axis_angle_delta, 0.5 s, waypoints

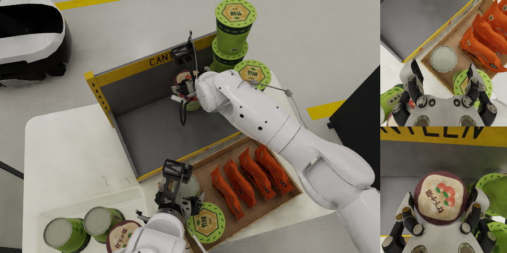R 698 -82 191, 69 14 -71, 19 -98 0, 114. L 377 28 163, 60 -39 -70, -54 -84 0, 103. Camera 196 63 897, 44 -13 -89, -28 -96 0

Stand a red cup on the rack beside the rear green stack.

right position: 0.7 0.1 -2.1; rotation: 0.36 -0.83 0.42 0.1; gripper: 7.4
left position: 0.9 -0.4 -1.4; rotation: -0.01 -0.02 1.00 3.9; gripper: 10.4
